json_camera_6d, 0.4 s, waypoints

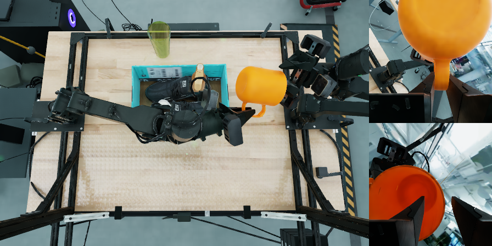R 220 -114 572, -87 11 -47, 22 -78 -59, 34. L 157 -26 601, 95 -27 15, 24 34 -91, 13. Camera 981, 0 -22 -98
{"right": {"position": [0.220, -0.114, 0.572], "rotation": [0.432, 0.618, -0.657, 0.223, -0.779, -0.586], "gripper": 0.034}, "left": {"position": [0.157, -0.026, 0.601], "rotation": [-0.198, -0.902, -0.385, 0.236, 0.337, -0.911], "gripper": 0.013}}

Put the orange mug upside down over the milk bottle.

{"right": {"position": [0.235, -0.113, 0.572], "rotation": [0.426, 0.614, -0.664, 0.222, -0.783, -0.581], "gripper": 0.034}, "left": {"position": [0.157, -0.026, 0.601], "rotation": [-0.200, -0.901, -0.385, 0.235, 0.338, -0.911], "gripper": 0.000}}
